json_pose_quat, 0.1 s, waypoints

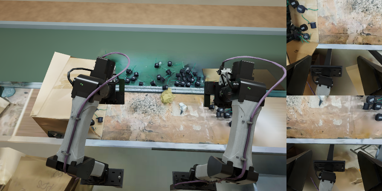R 273 -275 312, 45 1 -89, -2 -100 -2, 87. L 270 179 318, 48 2 -88, 2 -100 -1, 87. Camera -82 18 955, 52 2 -86, 4 -100 0
{"right": {"position": [0.273, -0.275, 0.312], "rotation": [0.006, -0.972, 0.011, -0.233], "gripper": 0.087}, "left": {"position": [0.270, 0.179, 0.318], "rotation": [0.006, -0.969, -0.008, -0.247], "gripper": 0.087}}

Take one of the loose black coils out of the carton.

{"left": {"position": [0.271, 0.178, 0.312], "rotation": [0.015, -0.967, -0.028, -0.254], "gripper": 0.054}}
